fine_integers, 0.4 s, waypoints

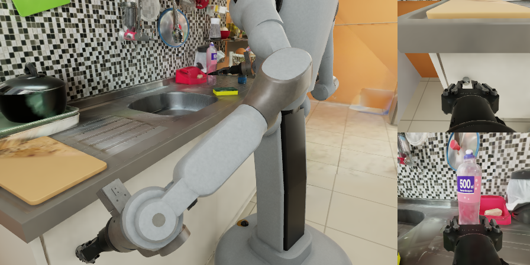R 581 -203 73, 87 45 -19, 46 -89 0, 58. L -5 778 -159, 73 24 -64, 30 -95 -1, 28. Camera -511 885 304, 69 -62 -37, -67 -74 0
58062,-20292,7336,-21486,-5169,-17786,5794,-481,77806,-15943,-26965,-4121,-12578,2809

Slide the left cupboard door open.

58194,-20487,10839,-21379,-5171,-17965,1753,1317,71668,-15903,-27148,-3943,-12647,2688
